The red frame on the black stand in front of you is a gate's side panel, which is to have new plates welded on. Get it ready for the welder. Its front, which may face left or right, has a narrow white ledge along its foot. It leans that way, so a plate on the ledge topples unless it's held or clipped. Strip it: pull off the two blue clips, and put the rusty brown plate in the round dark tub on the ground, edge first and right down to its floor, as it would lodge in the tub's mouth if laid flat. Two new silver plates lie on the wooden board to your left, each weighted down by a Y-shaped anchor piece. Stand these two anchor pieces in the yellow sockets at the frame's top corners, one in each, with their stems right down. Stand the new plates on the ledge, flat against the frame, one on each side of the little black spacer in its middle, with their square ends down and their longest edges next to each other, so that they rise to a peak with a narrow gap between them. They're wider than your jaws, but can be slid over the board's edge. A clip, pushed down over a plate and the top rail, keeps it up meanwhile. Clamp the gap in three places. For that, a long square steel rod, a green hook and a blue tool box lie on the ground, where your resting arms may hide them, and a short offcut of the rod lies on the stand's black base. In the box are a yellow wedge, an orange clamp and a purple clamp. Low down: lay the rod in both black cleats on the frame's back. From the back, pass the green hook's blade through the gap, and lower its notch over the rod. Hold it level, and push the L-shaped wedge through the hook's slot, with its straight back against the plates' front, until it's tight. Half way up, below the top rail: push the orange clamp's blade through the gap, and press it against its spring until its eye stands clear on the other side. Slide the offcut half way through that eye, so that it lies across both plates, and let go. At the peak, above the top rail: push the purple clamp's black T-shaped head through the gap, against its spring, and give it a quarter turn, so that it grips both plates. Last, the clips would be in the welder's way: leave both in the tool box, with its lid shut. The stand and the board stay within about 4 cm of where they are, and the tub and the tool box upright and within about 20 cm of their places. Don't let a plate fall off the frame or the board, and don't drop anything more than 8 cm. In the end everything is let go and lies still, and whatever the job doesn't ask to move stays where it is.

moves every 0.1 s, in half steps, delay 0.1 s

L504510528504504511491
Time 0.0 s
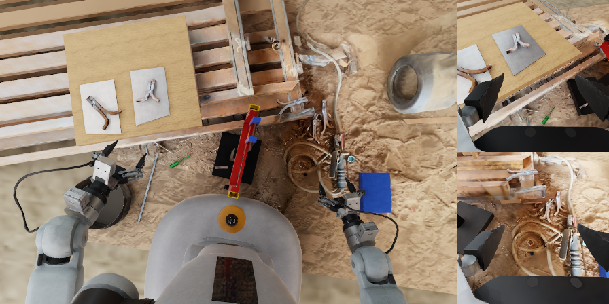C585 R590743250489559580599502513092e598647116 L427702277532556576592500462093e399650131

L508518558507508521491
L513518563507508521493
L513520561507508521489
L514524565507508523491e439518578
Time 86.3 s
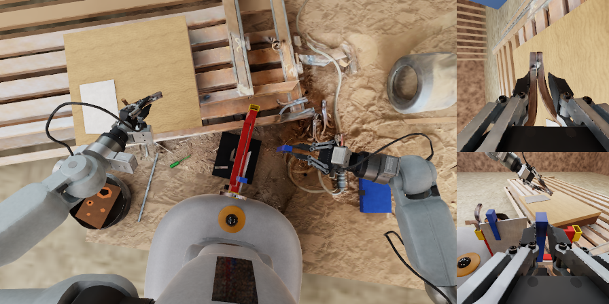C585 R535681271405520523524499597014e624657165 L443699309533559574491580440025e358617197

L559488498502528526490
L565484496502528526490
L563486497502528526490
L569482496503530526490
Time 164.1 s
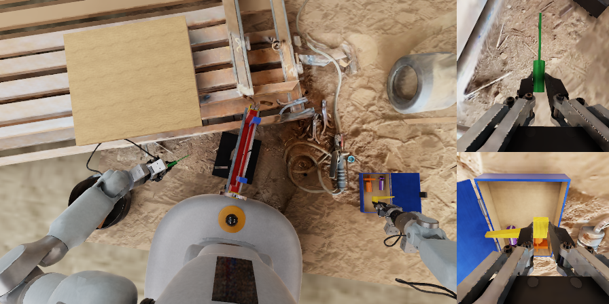C585 R654793224500597526400500500020e635634179 L439794266548583527548500412016e375665190

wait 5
R472488504500492502490 L509484502500504502490
R446474507498486502490 L520470506500508502490
R431470511499484504490 L527460511500510500490
R447480509501488504490 L518474508502508500490
R448482505500488502490 L516474509502508502490
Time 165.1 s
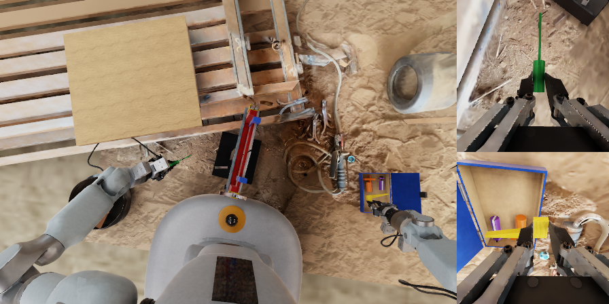C585 R644788226496597525401499490020e636630177 L443788267549584524543501410016e373662192

R442476504498486502490 L519470504500510502490
R428470509499484504490 L527460511500512502490
R451478508500488502490 L518474506500508502490
R451478508501488504490 L520472508500506500490
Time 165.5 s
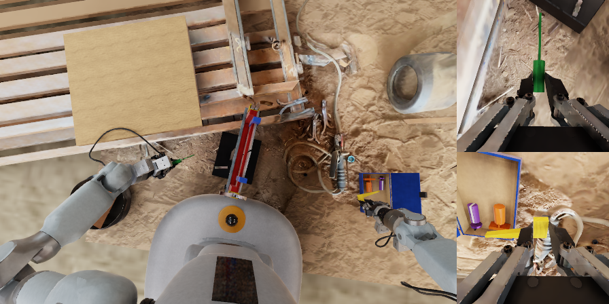C585 R633783227493597524402498480020e636625175 L447782268549585521537501407016e371660194

R442474506500486502490 L519470504498508502490
R429470511500484502490 L525460511502512502490
R447480509501488504490 L518474506502508500490
R449478511501488504490 L517476504500508500490
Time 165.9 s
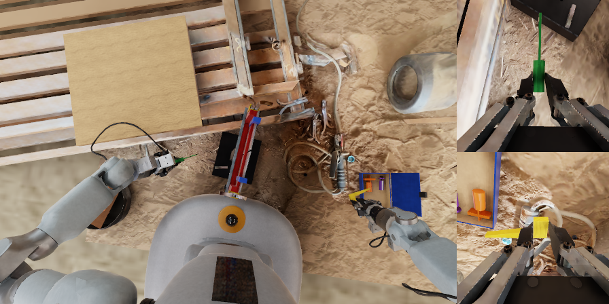C585 R622778228489597523405496470020e637622174 L450776269549585518531502405016e370658196

R444472508498486502490 L519470504498510502490
R429468513501484504490 L525460513500510502490
R451478510501488504490 L518472508502506502490
R452478506500488502490 L517474504502508502490
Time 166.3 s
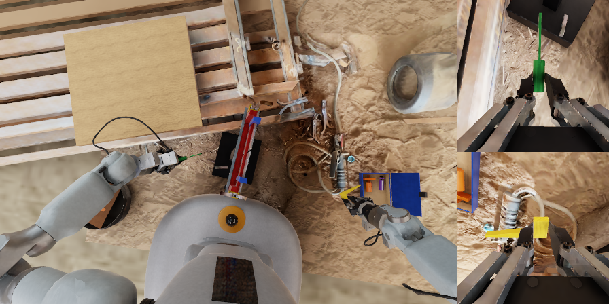C585 R611773230485597521408495461020e637620173 L454770270549586514526502403016e370657199

R442472508500486502490 L519470504500510502490
R425468512499484504490 L524462509500510502490
R451478508500488502490 L518474506500508502490
R451478508501488504490 L518474506500508500490
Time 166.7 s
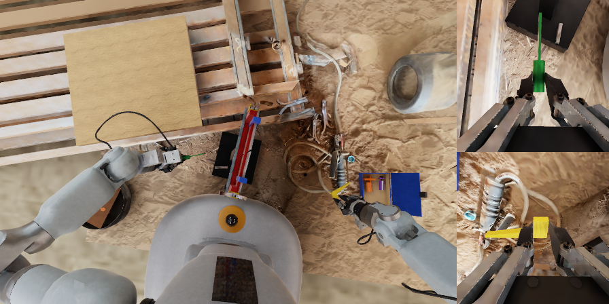C585 R600768232483596520413494451020e637619172 L458764271548587511519502402016e369656202

R444474506498484502490 L520470506500510502490
R429468513501482504490 L523462511500510502490
R449478511501488504490 L517474504500506500490
R448478507501488504490 L516476507500508502490
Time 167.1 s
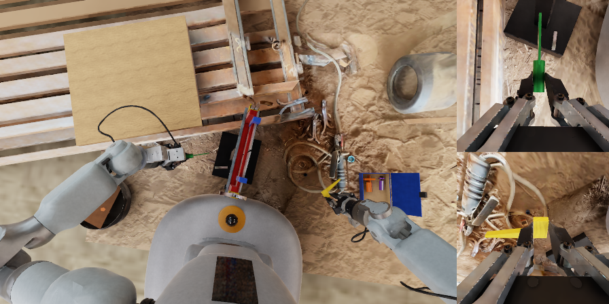C585 R590763233479596517418493443020e637619173 L462758272548587508514502401016e370656205

R440474509500486502490 L517470504501510504490
R425468512499484504490 L525460513502510502490
R447478509501488504490 L517474504500508500490
R451478508501488504490 L518476506500508500490
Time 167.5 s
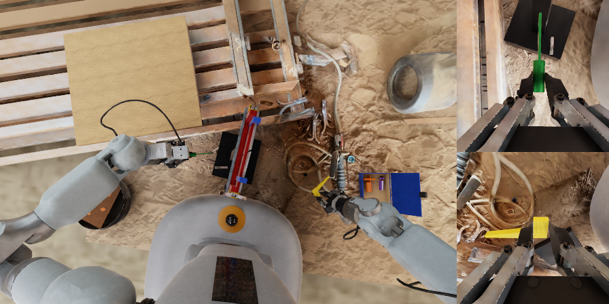C585 R579758235477596515424492435020e637621174 L465752273547588505507502400016e370656208

R442474506498484502490 L521470504500510502490
R425468514501482504490 L526462509500510502490
R447478509501488504490e498520502 L520474506500506500490
R450478507500488502490e498522502 L520476508502506500490
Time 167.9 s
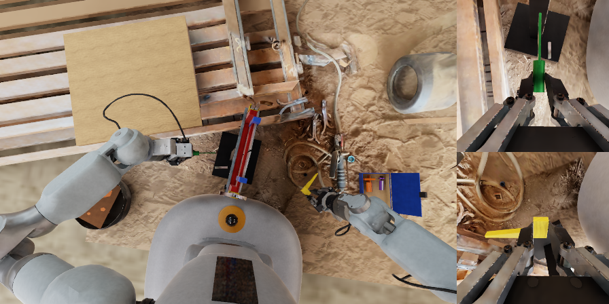C585 R569753236474596512432491427020e637624176 L469747274546589502501501400016e371657212

R442474504498486502490 L521470504500510502490
R422468508499482506490 L526462509500512502490
R451478508501488504490 L518474506500506502490
R451478508500488502490 L518476506500506500490
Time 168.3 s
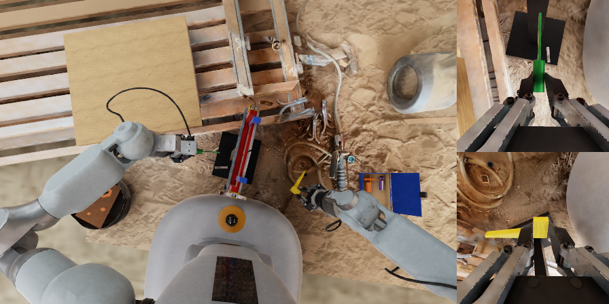C585 R558748237472595509439489421020e636628180 L472741275544590499496501400016e373658216

R442474506500484502490 L521470504500510500490
R422466510501482506490 L525462511502510502490
R452478506500488502490 L518474506500508502490
R454478506500486502490 L520476506500508500490
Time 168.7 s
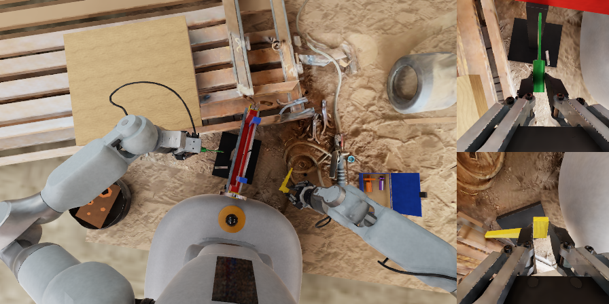C585 R547743239470595506448489415020e635630188 L476735276543590496489501401016e375658221

R444474504498484502490 L522470506500508502490
R432468508498482502490 L524464509500510502490
R456480505500486500490 L518474506500508500490
R458480505500486500490 L519484504500506502490
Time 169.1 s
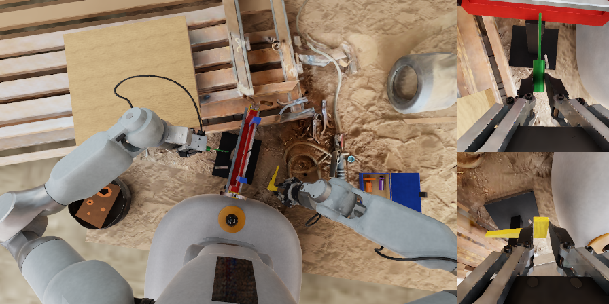C585 R536738241468595503457488410019e633626204 L480729277542590493483501401016e377659226

R444476504498484502490 L525488501
R437472509500482502490 L531484502500506500490
R458480505500488502490 L520488500
R466484503500488502490 L518494500
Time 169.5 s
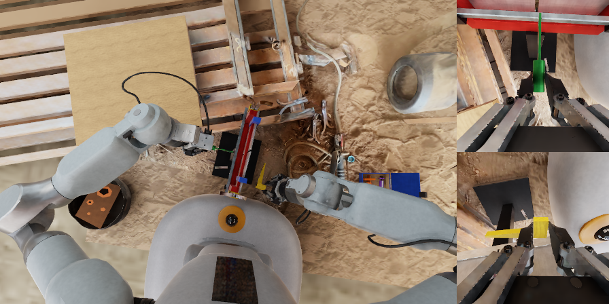C585 R526733242467594499466488407019e628622218 L485726277541591492479500402016e380660230

R465486501498490500490e473474557 L518498498500502500490e507494521
R466486503500492500490e470468560 L520496498e507490523
R477490507502492500490 L513496501
R482492502500494500490 L510498500
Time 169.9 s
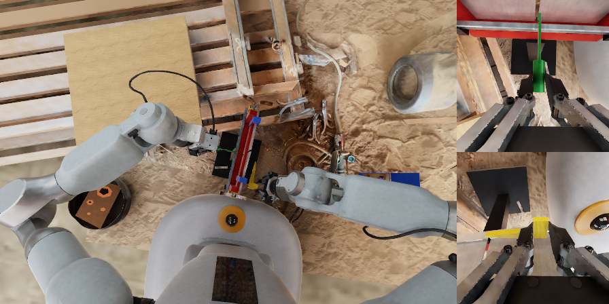C585 R519730243467594497472488405019e624618227 L487726276541591491479500402016e381660233

R484494501 L512498499500502500490
R486496503500498500490e477462536 L510498500
R488496503498496502490e472452541 L508500500
R495498505 L506500501e501488514
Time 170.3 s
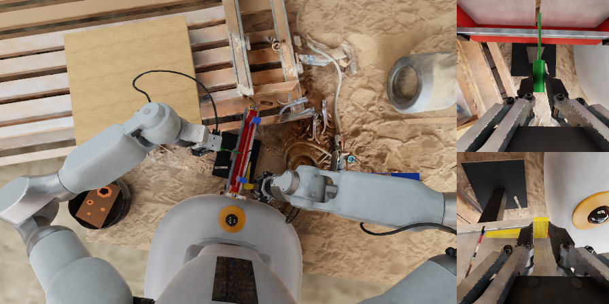C585 R516728243466594496475487404019e620613233 L490725276541591491478500403016e382659235

R495498503500498498490 L506500501e499486516
R490498500e474468530 L501500504
R492498502e479468525
hold
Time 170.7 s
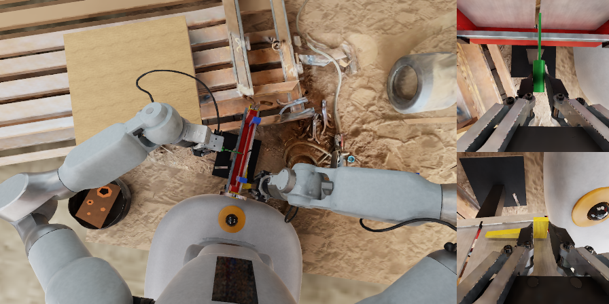C585 R514728243467594496476487404019e617609237 L490725276541591491478500403016e382658236

hold
hold
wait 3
L504500501500502502490
L507500503
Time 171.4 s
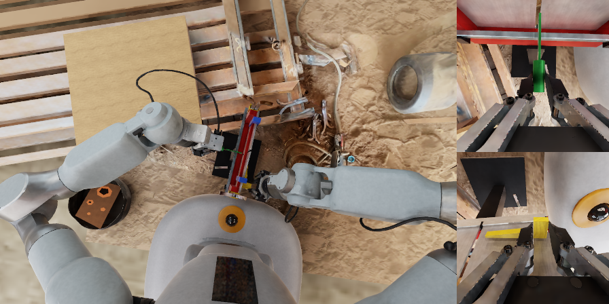C585 R514728243467594495476487404019e616608238 L491725276540591491477500403016e382658236

L509500502
L506502499
L505502497
L507500496e499484515
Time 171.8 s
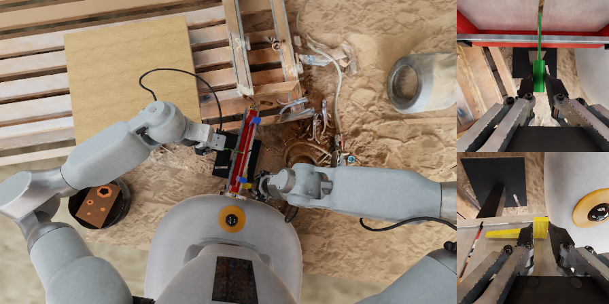C585 R514728243467594495476487404019e616608238 L492725276540591491477500403016e383657238

L510500498e496476519
L502502502
L505502497
L507502496e497432546
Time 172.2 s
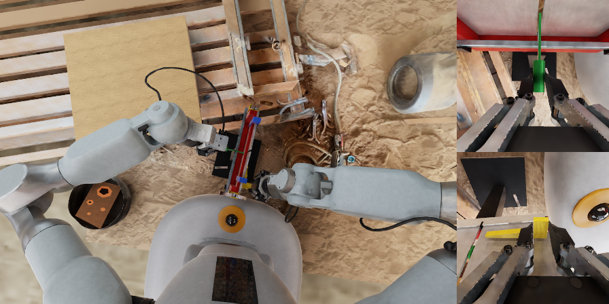C585 R514728243467594495476487404019e616608238 L495725275541591490477500403016e382650243

L506502499e504450536
L505502497e506478519
L509502496e507488515
L513502495e509492514
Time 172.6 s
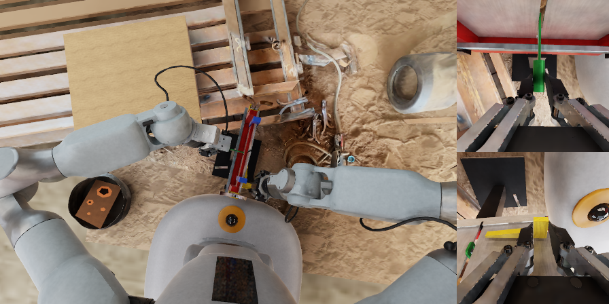C585 R514728243467594495476487404019e616608238 L496726275540591491477500403016e383640250

L509506496
L503508497
L500512500
L502514498
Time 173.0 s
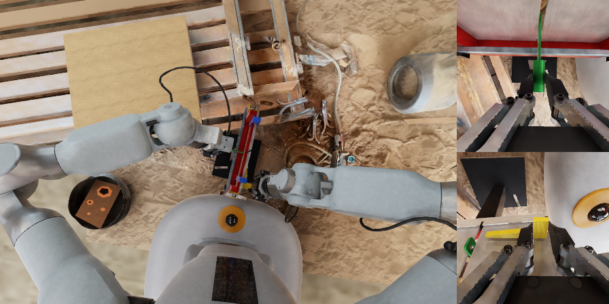C585 R514728243467594495476487404020e616608238 L497727275540591491477500403016e384639252

L503510497
L507506496
L506504499e504484511
L502506498e503480512
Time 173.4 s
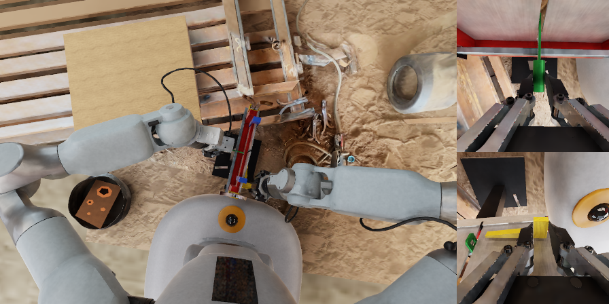C585 R514728243467594495476487404020e616608238 L498729275540591491478500403016e384639252

L502504498
L502504498
hold
hold
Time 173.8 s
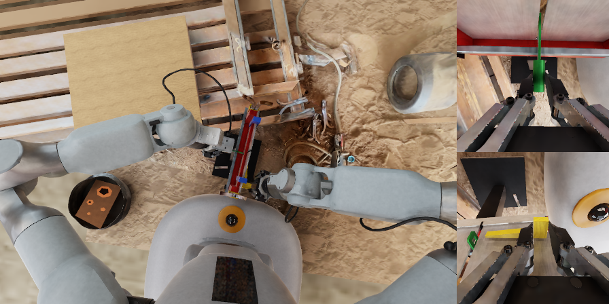C585 R514728243467594495476487404020e615608238 L497729275540591491477500403016e384638253

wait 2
R499500506
R498502511
R498502509e479468519
R496502509500500502490e472460524
R503504512
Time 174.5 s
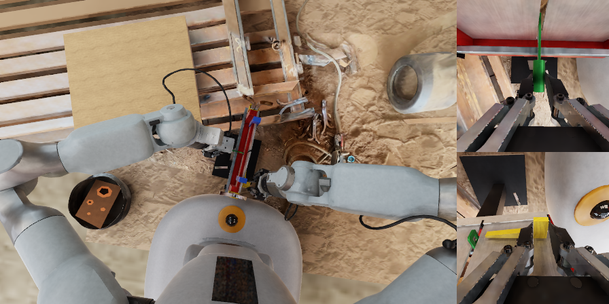C585 R513728245466594495476486404020e613605241 L497729275540591491477500403016e384638253

R501504512
R497504513500500502490e479478517
R498502509e477470517
R504502509
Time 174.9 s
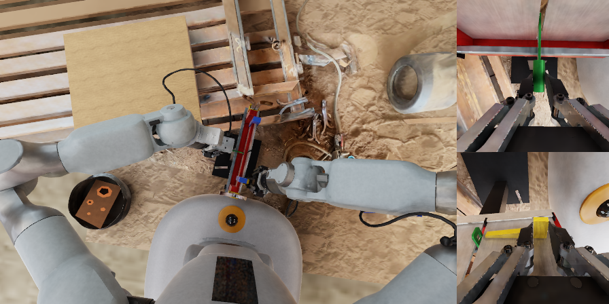C585 R513729247465594496476487404020e610601243 L498730275540591491477500403016e384638253

R498502509
R496500509
R497498507e482480512
R500500508e480476512
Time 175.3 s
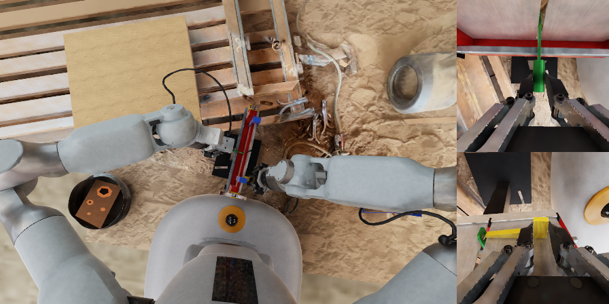C585 R513729248465594496476486404020e607599245 L498730275540591491477500403016e384638253

R502498508
R502496508
R501496506
R501496506
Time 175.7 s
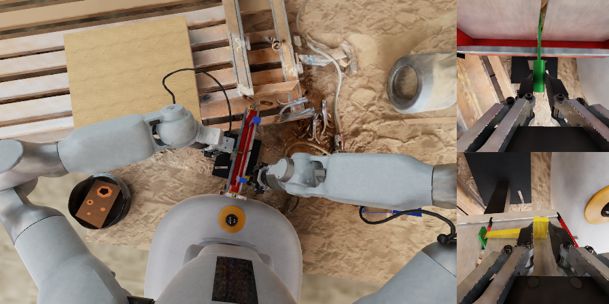C585 R513729249465594495476486404020e605596246 L498730275540591491477500403016e385638253

R502496508e489484504
R502496508e487482505
R502496508
R502496508
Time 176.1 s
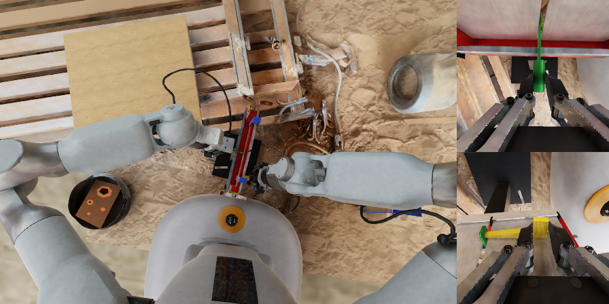C585 R513728249465594495476486404020e604594247 L498730275540591491477500403016e385638253

R502496508
R502496508
R503502512508500498490
R503508514512500497490
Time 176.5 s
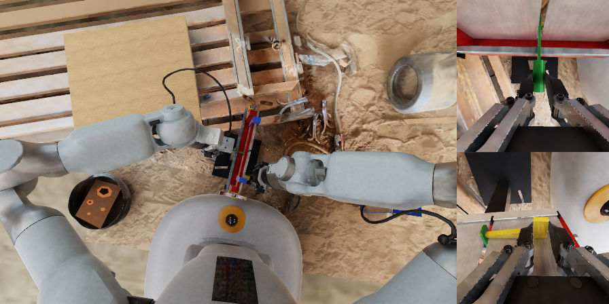C585 R514728251466594497476488404020e604593247 L498730275540591491477500403016e385638253

R498506502508500498490e491500508
R498506498506500499490e490498508
R500506500506500499490
R500506500506500499490
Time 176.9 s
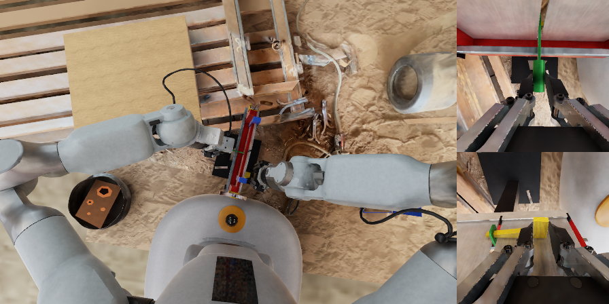C585 R514730253467594503475495403019e602594248 L498730275540591491477500403016e385638253

R500506500506498499490
R498506500506498499490
R499506504506500499490
R499506504506500499490
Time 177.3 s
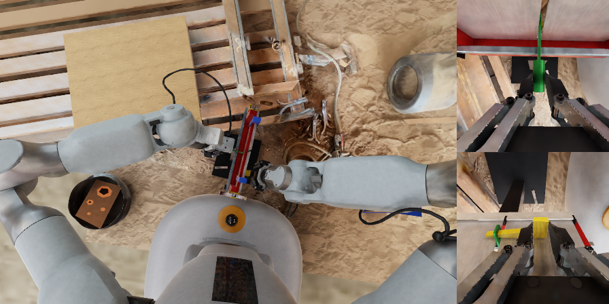C585 R514731254468595508475500403019e602595248 L498730275540591491477500403016e385638253

R500504508
R502500510
R503500512
R500500510
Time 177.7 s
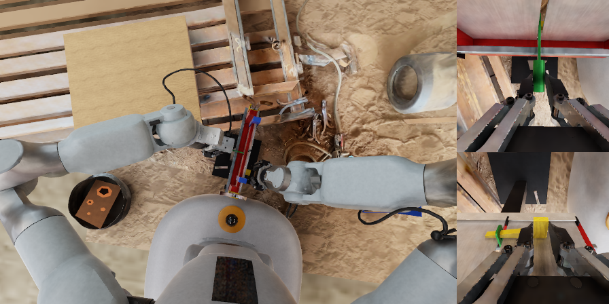C585 R514731255468595509475500403019e602595249 L498730275540591491477500403016e385638253

R500500508
R502500508
R502500508
R500500508
R500500508
R502500508
R501500506
R503500514
R505500522
R506500527
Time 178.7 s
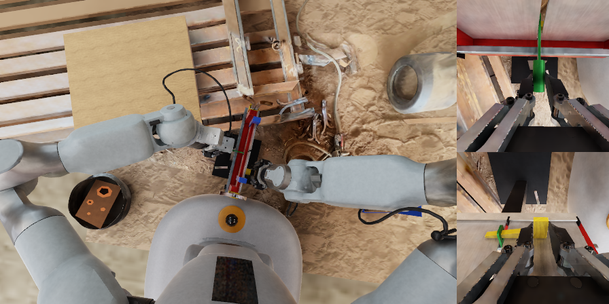C585 R515731256468595508476500403019e602595249 L498730275540591491477500403016e385638253

R506500529
R505500525
R506500527
R506500529
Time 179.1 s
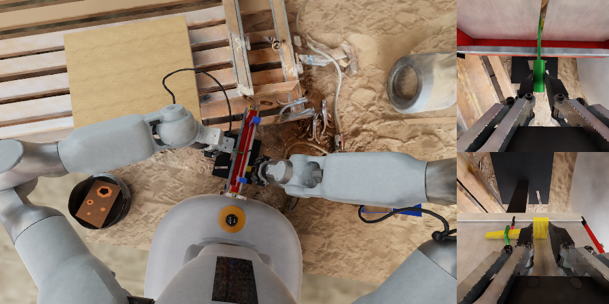C585 R515731258468595507476499403019e602594248 L498730275540591491477500403016e385638253

R507500531
R509500535
R510500539
R510500539506502499490
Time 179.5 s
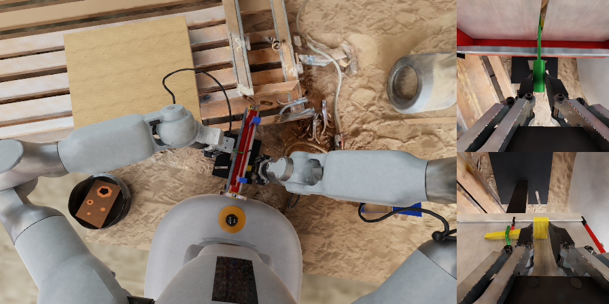C585 R515731258468594505476497403019e602594248 L498730275540591491477500403016e385638253

R510498539508502498490
R508498539508502498490
R510498537508502498490
R510498539510502498490
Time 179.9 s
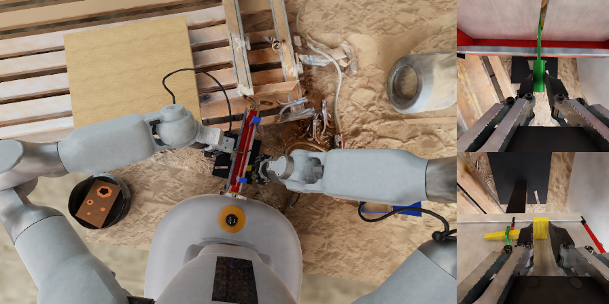C585 R515731258467594504477496403020e601594249 L498730275540591491477500403016e385638253

R508498539510502498490
R508498537510502498490
R510498537510502498490
R511498543510502498490
R512496548510502498490
R512496547510504498490
R512498547510504498490
R512498547510504498490
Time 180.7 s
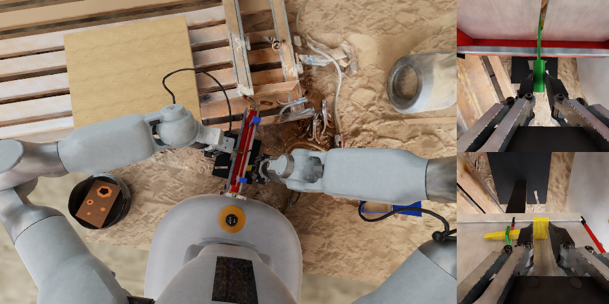C585 R515731258467594504477496403020e601594248 L498730275540591491477500403016e385638254

R512498545510504498490
R512498545510504498490
R512498545510504498490
R512498545510504498490
R512498545510504498490
R507498525510504498514 L500500500500502500515
R501498506510504498513 L500500500500502500515
R501498506508502498510 L498502500500500500512
L493504506500498502505
R516476497 L493502506e499486504
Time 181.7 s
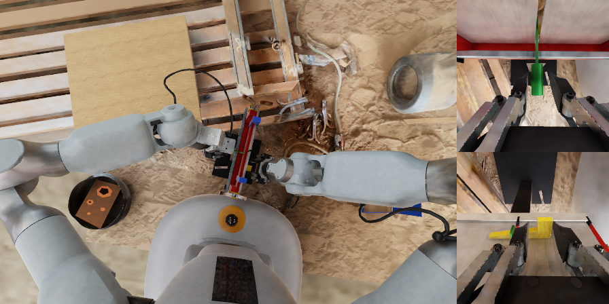C585 R516731260468594509475500403031e603593247 L498729274540591490476500403029e385637254

R529452494502502500500 L497502503
R551474489502510500500 L491490506
R561508481500512502500 L484478503
R567524480498514500500 L485470505
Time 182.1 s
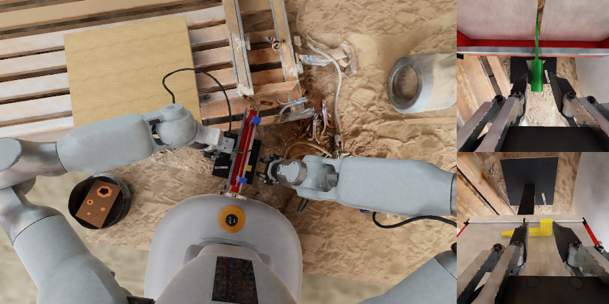C585 R525727258468594512470502405031e610590239 L496728275539591490476500403029e384635253

R566524482498516500500 L486472501499498496500e482464494
R564524484500514502500e553522442 L481476498e479462490
R566526482500514502500e554522437 L475480499
R543518483498512502500 L487486497500500498500
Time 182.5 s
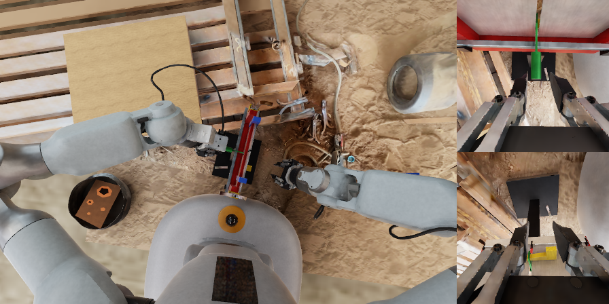C585 R538732256469594516460502408031e619593230 L492723275541591490477500403029e380630251

R544518487500512502500 L484488493499498496500
R557522488500512502500 L475488489499496494500
R570528485500516500500 L471486490498496492500e471472467
R547518492500510500500 L482492492e484474483
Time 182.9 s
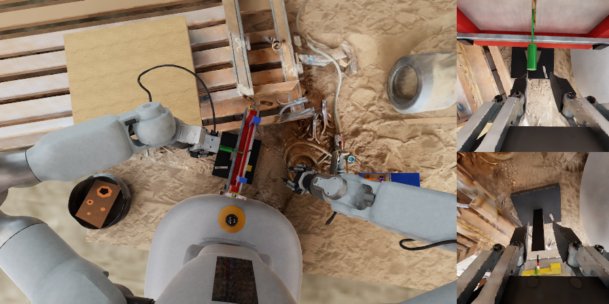C585 R549736253469593519452502412031e626595220 L488720273545589490479500402029e376627246

R545518490500510500500 L487506495
R558522492502514502500 L490516490500498498500
R570528485500516502500 L486522491
R547520490500510500500 L490516492498496500500
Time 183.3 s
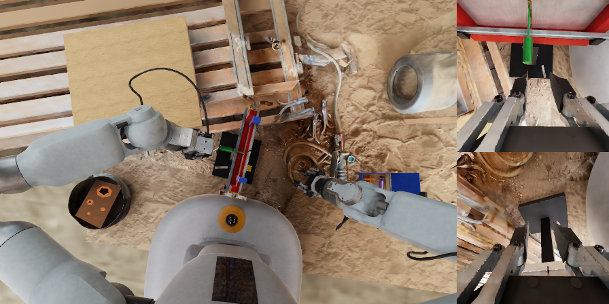C585 R560741251470593522445501417031e630597211 L485723272546588491480501402029e373626243

R547518492500510500500 L492520493
R557522490500512502500e520516442 L492530491500496500500
R573528487500516500500e521520436 L490538490
R548518494502512500500 L492524493500498502500
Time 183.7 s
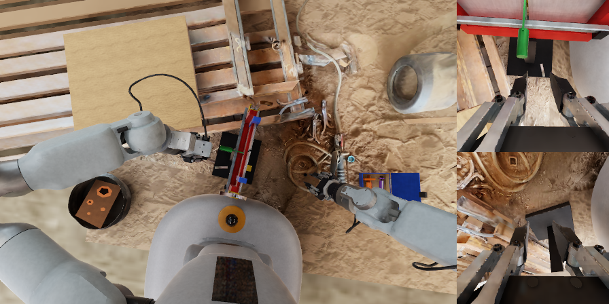C585 R571745249471593525438501422031e633599202 L484728271546588492482501402029e373627242

R545520492502512500500 L495528497
R555524490500514502500 L499536494502496502500
R570530485500516502500 L496546489
R550520493502510500500 L498530490e506498511
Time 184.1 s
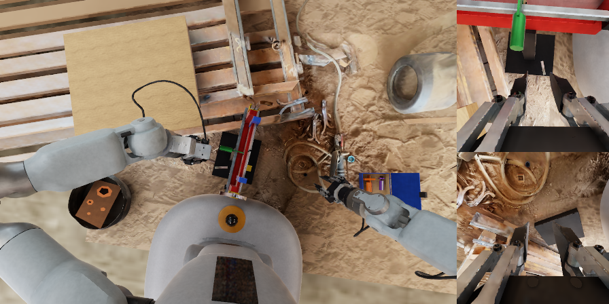C585 R581749248472592528431502428031e635602194 L483735270545589494484502401029e373629243

R547522490500512500500 L497530495500498502500e509498512
R553526491500514502500e508526453 L498536498503496503500
R570536481498518500500e507530447 L496544491
R549524490500512500500 L496530491
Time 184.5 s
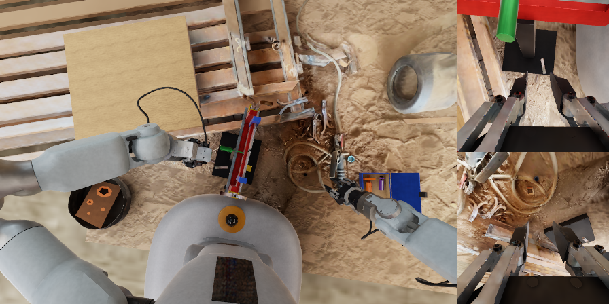C585 R592755245475592531424501435031e637605188 L483742268544590496485503401029e375631244

R545522492500512500500 L495530495500498502500
R553530491500516500500 L497538497502496502500
R567538486500518500500 L496546491
R545526488500512500500 L496530493
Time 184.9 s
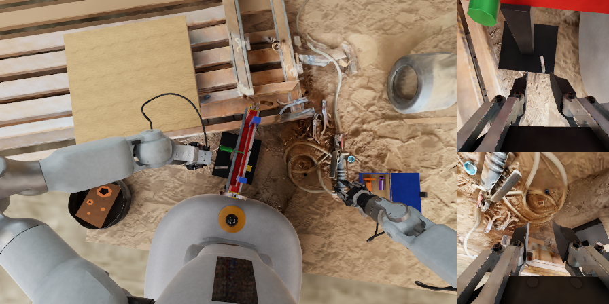C585 R602760244478591534417501444031e637608185 L482749267543590497486503401029e376633245

R547526488500512500500 L495530497501496504500
R553532491500516500500 L497538497
R568540483500518498500 L497544488
R543526489500510500500e499514506 L495530495500498502500
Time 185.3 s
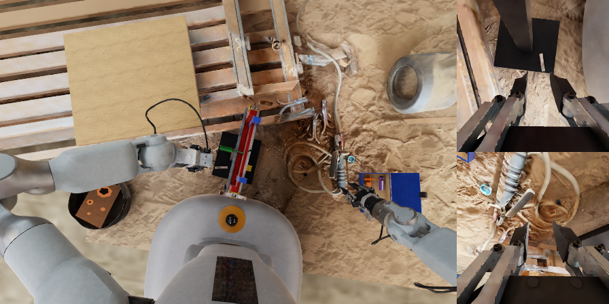C585 R613766242481591537412501453031e637611188 L482756266542591498488504401029e378637246

R544528487498512500500 L497530497
R553534491500518500500 L499538496500496502500
R564542484500518498500 L496546493
R542530487498512498500 L495532495498496502500
